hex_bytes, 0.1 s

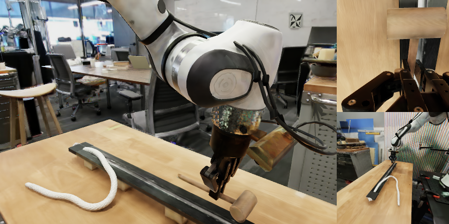R 102 325 432, -11 99 12, -69 1 -72, 11. Camera 430, 0 31 95, 100 1 0

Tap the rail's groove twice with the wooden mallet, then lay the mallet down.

7677B580980B8508B8FFB
